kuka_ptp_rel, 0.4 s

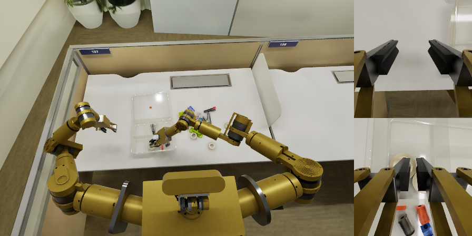R joints -32 106 36 -38 50 60 -38, 374 194 47, 8 53 -85, 99 5 13, 10. L joints 25 46 -44 -108 -70 117 -65, 432 443 152, 13 -1 -99, -1 -100 1, 50. Camera -86 43 1266, 46 -2 -89, -5 -100 -1

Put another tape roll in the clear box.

R: PTP_REL {A1 -0.96, A2 0.40, A3 -0.01, A4 1.23, A5 -0.76, A6 -1.60, A7 -0.19}
R: GRIP(24.7)
L: GRIP(51.6)
